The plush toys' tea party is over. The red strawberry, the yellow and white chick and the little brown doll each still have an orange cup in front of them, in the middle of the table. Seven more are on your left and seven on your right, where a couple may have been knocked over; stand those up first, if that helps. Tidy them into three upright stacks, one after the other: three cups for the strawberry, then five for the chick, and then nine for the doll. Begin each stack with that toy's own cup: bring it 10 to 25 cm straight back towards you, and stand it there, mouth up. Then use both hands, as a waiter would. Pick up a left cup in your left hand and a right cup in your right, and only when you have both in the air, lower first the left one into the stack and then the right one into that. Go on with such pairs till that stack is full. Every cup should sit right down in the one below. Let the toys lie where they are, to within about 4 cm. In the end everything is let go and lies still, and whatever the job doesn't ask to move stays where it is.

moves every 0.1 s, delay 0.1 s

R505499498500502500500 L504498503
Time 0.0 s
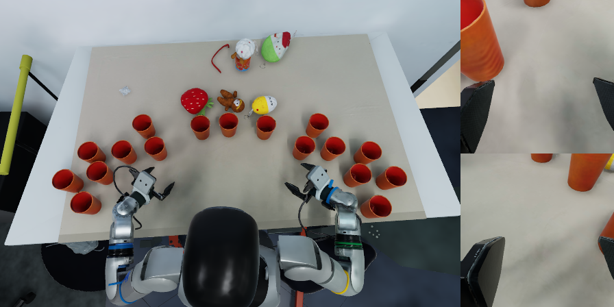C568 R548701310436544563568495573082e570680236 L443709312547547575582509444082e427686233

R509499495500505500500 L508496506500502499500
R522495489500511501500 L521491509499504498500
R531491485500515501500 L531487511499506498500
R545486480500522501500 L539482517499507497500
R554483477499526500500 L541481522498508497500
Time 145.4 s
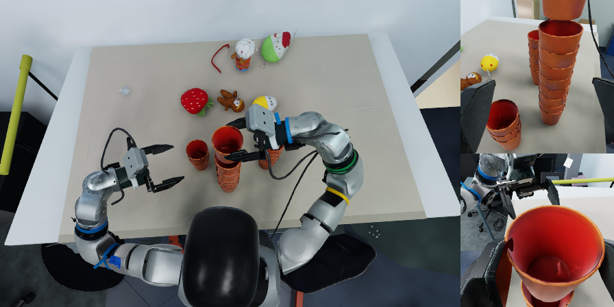C568 R494631305406534499498499600066e562641288 L466651302590522538539500408081e416668254

L500504500
L500503500
L500503500
L500502500
hold
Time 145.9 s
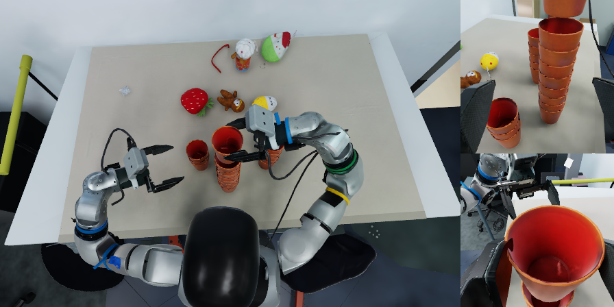C568 R494631305406534499498498600066e562641288 L466651302590523538539500408081e416668254

hold
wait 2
R499503500
R499506500
R500510500
R500512501
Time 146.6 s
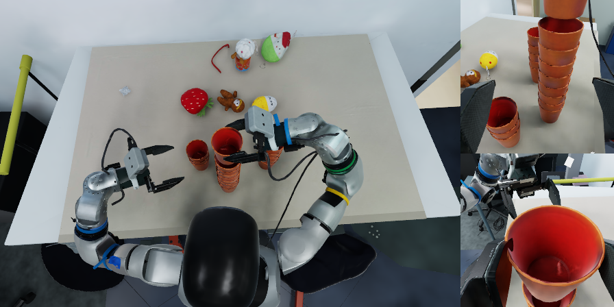C568 R494632305406534498498499600066e562641288 L466652302590524538539500408081e416668254

R500513501
R501513501
R501517501
R501520501
R501522501
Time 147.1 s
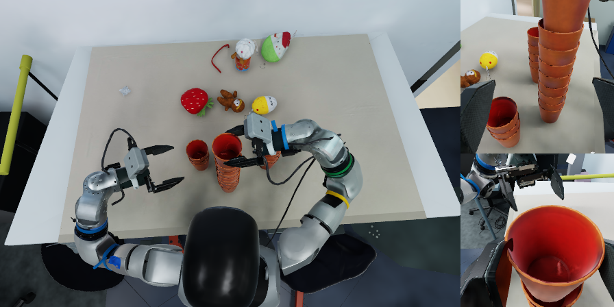C568 R494640304406534497497500600066e564647287 L466652302590524537539500408081e416668254

R501522501
R501516501
R501510501
R501504502502500500516
R501502502501500500516
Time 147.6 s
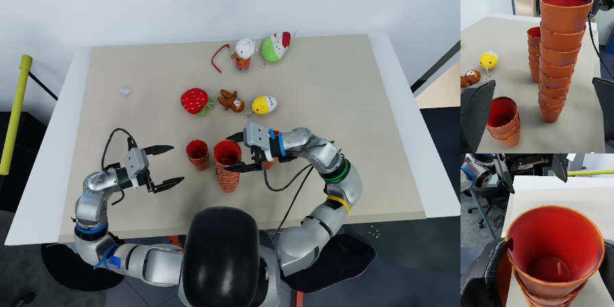C568 R494647304406534498497499600068e566652285 L466652302590524537539500408081e416668254

R501501502501501500511
R501501502
R501501501
R501501502
hold
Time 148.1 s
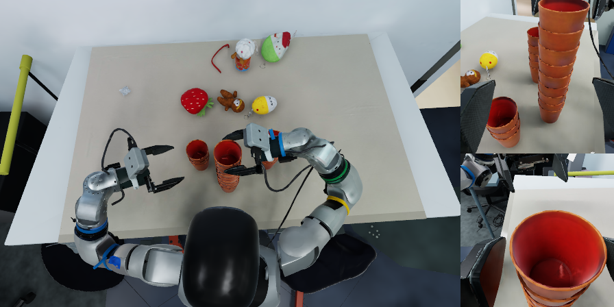C568 R494647304406534498497498600080e566653285 L466652302590524537539500408081e416668254

R504499501
R508497501
R518494500
R526492499
R538498497500500503500
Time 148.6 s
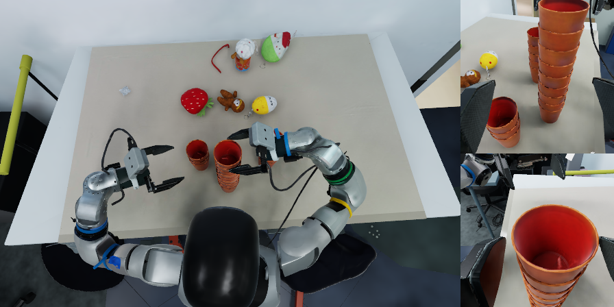C568 R496647305406534498498498600080e568652284 L466652302590524537539500408081e416668254

R546503494500499504500
R547511491501499505500
R544514489504498506500
R536515489505498506500
R530512491506498505500
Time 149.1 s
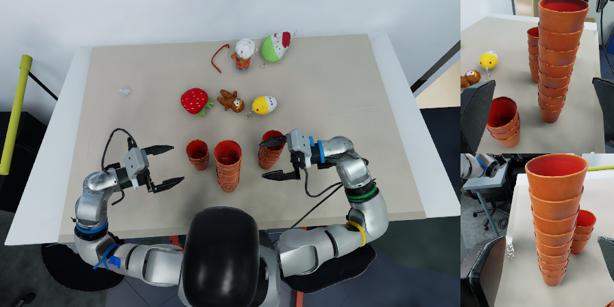C568 R518653302404528498499504600080e577655266 L466652302590524537539500408081e416668254

R521507494506498504500
R515506496504499502500
R507502498503499501500
R503500498
hold
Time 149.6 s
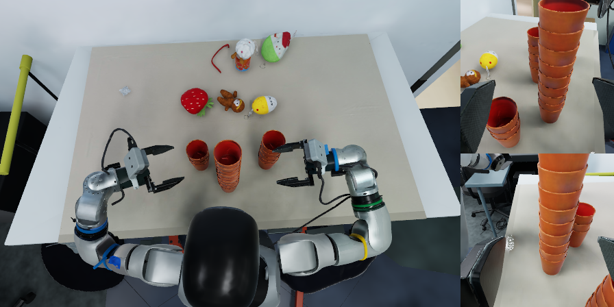C568 R526657300403524498498499600080e579658259 L466652302590524537539500408081e416668254

hold
hold
hold
hold
hold
hold
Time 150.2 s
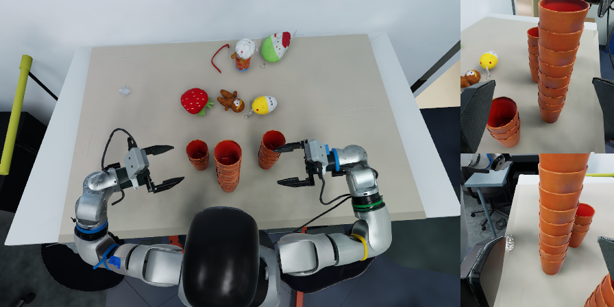C568 R526657300403524498498498600080e579658259 L466652302590524537539500408081e416668254

hold
hold
hold
hold
hold
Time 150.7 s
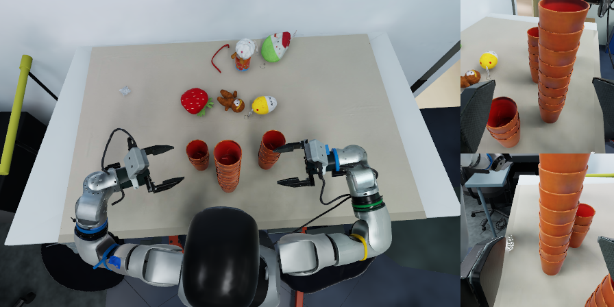C568 R526657300403524498498498600080e579658259 L466652302590524537539500408081e416668254

hold
hold
hold
hold
hold
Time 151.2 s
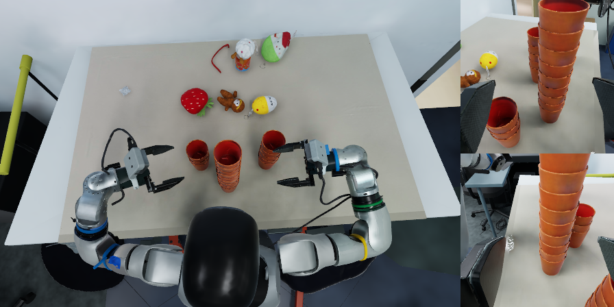C568 R526657300403524498498498600080e579658259 L466652302590524537539500408081e416668254

done
